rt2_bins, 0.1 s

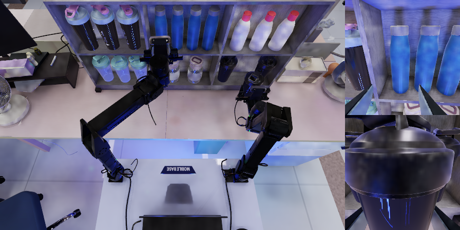R 447 -397 134, 100 -4 1, -4 -100 0, 78. L 444 76 425, 100 5 0, 5 -100 0, 61. Camera -162 25 952, 47 1 -88, 0 -100 -1

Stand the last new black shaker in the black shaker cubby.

0 129 130 128 128 126 128 146 128 128 128 128 128 128 74
